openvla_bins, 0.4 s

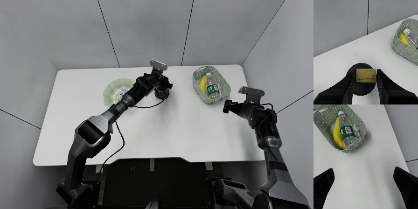R 354 11 739, 14 -15 98, 98 19 -11, 100. L 31 -131 859, 36 -28 89, 88 40 -23, 32. Camera 899, -2 -43 -90

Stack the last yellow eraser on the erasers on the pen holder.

128 128 128 128 128 128 255 128 128 138 126 125 127 70
